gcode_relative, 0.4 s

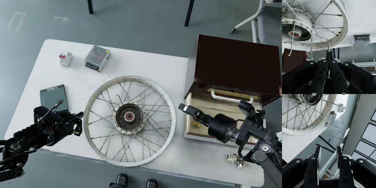R 382 -114 300, 46 74 -50, -5 58 81, 30. L 314 259 211, 65 -26 -71, 37 93 -1, 2. Camera 155 -5 950, 36 7 -93, 18 -98 0

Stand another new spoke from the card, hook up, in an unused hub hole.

T1 G91 G1 X0.0 Y0.0 Z0.0 A0.0 B0.0 C0.0 S30.3
T2 G91 G1 X17.8 Y-46.2 Z20.2 A-1.2 B-2.8 C-9.8 S0.0
